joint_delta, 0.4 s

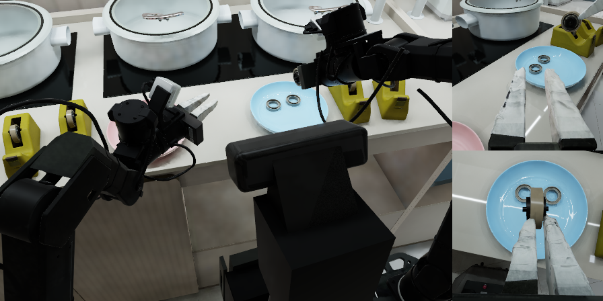R joints 15 100 -75 16 -7 7, 420 -237 170, 74 8 -67, 10 -99 -1, 10. L joints -35 120 -52 -70 -24 -1, 402 -17 170, 55 -84 -1, -84 -55 0, 17. Camera -124 101 658, 61 -18 -77, -28 -96 0

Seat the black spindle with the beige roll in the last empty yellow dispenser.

R397496510502534474490 L504492514492499500501
